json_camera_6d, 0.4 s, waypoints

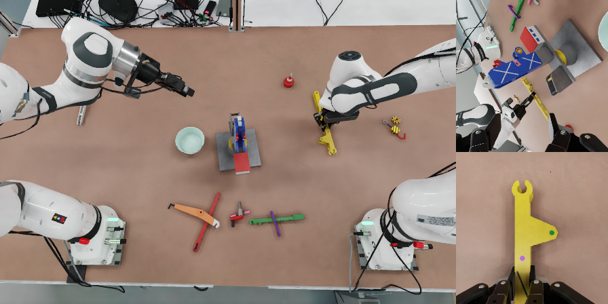R 417 -103 1158, 6 60 80, -99 13 -2, 19. L -126 -187 864, 79 37 48, -45 -18 88, 62. Camera 1060, -3 -38 -93
{"right": {"position": [0.417, -0.103, 1.158], "rotation": [0.113, 0.791, -0.601, -0.992, 0.126, -0.020], "gripper": 0.019}, "left": {"position": [-0.126, -0.187, 0.864], "rotation": [-0.416, 0.909, -0.024, -0.445, -0.181, 0.877], "gripper": 0.062}}

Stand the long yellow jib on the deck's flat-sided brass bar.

{"right": {"position": [0.409, -0.124, 1.112], "rotation": [0.007, 0.792, -0.611, -0.999, 0.035, 0.034], "gripper": 0.000}, "left": {"position": [-0.126, -0.187, 0.864], "rotation": [-0.415, 0.909, -0.024, -0.446, -0.181, 0.877], "gripper": 0.062}}
